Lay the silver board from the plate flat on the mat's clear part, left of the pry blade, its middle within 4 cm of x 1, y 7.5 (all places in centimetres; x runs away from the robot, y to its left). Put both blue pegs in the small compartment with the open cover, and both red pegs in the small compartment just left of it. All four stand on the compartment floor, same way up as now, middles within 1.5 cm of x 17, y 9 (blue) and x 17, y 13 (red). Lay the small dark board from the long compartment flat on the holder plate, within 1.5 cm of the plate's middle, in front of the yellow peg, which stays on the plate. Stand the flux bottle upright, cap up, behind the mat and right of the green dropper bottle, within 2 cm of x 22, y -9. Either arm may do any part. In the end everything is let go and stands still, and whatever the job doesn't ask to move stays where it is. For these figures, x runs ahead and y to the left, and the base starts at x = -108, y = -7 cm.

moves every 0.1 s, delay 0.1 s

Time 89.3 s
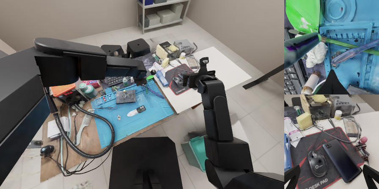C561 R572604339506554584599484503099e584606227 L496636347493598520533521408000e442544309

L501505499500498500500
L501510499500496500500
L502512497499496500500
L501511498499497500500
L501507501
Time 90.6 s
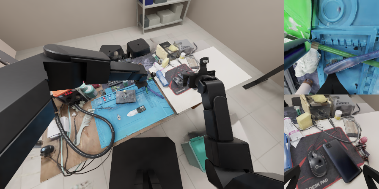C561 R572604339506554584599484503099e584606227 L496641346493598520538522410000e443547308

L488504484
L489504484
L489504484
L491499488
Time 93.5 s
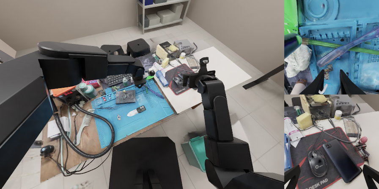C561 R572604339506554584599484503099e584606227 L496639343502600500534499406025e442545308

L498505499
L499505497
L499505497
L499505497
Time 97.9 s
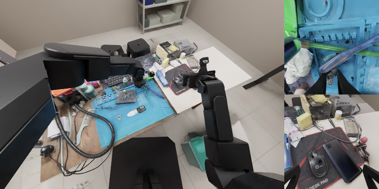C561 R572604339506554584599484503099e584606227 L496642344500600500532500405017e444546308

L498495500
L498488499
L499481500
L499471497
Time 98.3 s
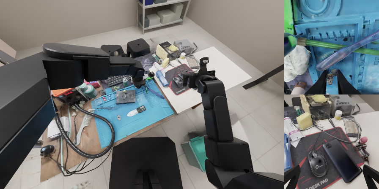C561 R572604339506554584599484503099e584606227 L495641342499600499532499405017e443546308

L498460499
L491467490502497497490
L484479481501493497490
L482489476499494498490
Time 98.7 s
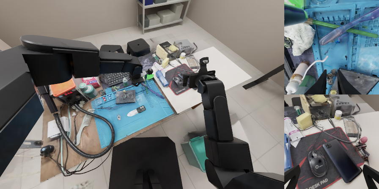C561 R572604339506554584599484503099e584606227 L490632340497600501537502407017e435541308

L484493474499494497490
L485495472499493497490
L484497472499494497490
L490496481499496498490
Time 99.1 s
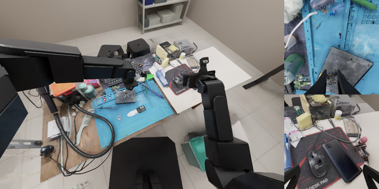C561 R572604339506554584599484503099e584606227 L482631331498600501547502412017e423541304

L495499486499497498490
L496501490500497498490
L494504489500497498490
L494503492500497498490
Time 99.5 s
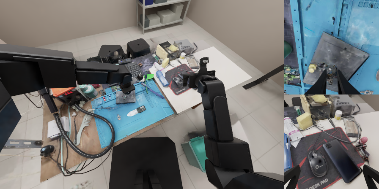C561 R572604339506554584599484503099e584606227 L478633325498600499552500414017e418542301

L496500494
L498501497
L500503499
L500505499
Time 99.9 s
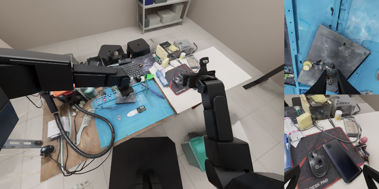C561 R572604339506554584599484503099e584606227 L477634323500600499553499415017e416544299

L500506500
L500504501501499500490
L499501503
L500499504
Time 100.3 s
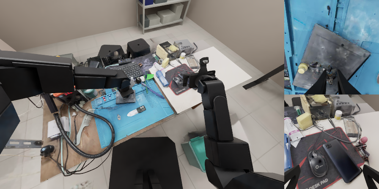C561 R572604339506554584599484503099e584606227 L477636322500600499554499416017e416545299

L500499504
L500499504
L500499504
L500499503
L500499502
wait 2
L500502502
L501505503
L501507503
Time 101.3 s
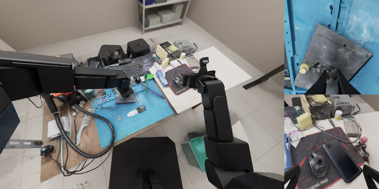C561 R572604339506554584599484503099e584606227 L476637323500600500554500416017e416545299

L502508500
L503506498500500500514
L502503498500500500513
L503501498499501499511
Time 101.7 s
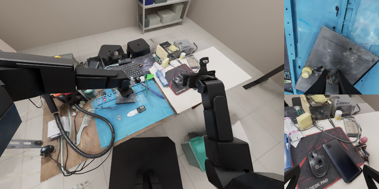C561 R572604339506554584599484503099e584606227 L476638324500600501555501416027e416546299

L503501498
L502501498
L502501498
L501496500
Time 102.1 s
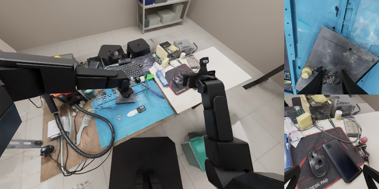C561 R572604339506554584599484503099e584606227 L476638324500600501555501416028e416546299

L499490501
L499476501
L501464498
L503462498504496496500
L503470496507491493500
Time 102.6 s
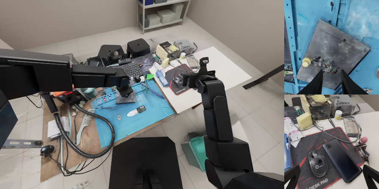C561 R572604339506554584599484503099e584606227 L476632323499600500556501417028e414543298

L502480487507489492500
L502485484508487491500
L503487481508487491500
L503487479507487491500
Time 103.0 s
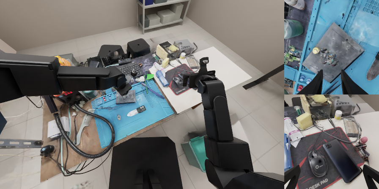C561 R572604339506554584599484503099e584606227 L475624322506599513572505430028e407543294

L503484482508488490500
L503484483508487490500
L501485482508486491500
L503485482508487490500
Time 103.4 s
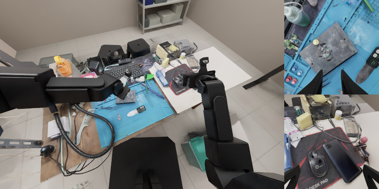C561 R572604339506554584599484503099e584606227 L475620317512595528586505449028e402548288

L504487483506490491500
L502488487505492493500
L502491493503496496500
L501494496
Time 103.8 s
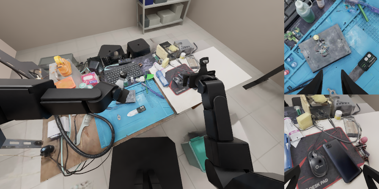C561 R572604339506554584599484503099e584606227 L476617312515591538593501462028e401554284

L500496499
L499496500
L499496500
L499496500
L499497500
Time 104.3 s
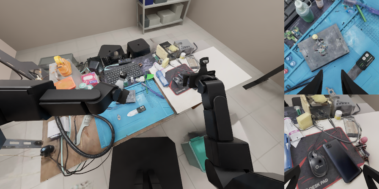C561 R572604339506554584599484503099e584606227 L476616312516591539593500463028e400555283

hold
hold
hold
hold
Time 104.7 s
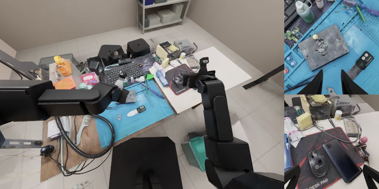C561 R572604339506554584599484503099e584606227 L476615312516591539593500462028e400554283

hold
hold
hold
hold
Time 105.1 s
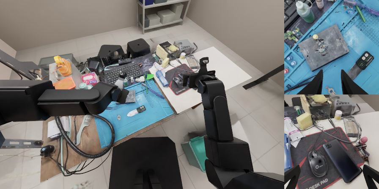C561 R572604339506554584599484503099e584606227 L476615312516591539593500462028e400554283

hold
hold
hold
hold
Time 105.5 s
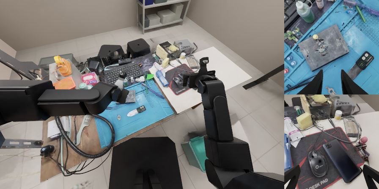C561 R572604339506554584599484503099e584606227 L476615312516591539593500462028e400554283

hold
hold
hold
hold
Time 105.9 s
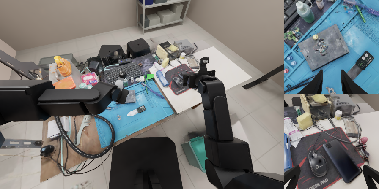C561 R572604339506554584599484503099e584606227 L476615312516591539593500462028e400554283

done
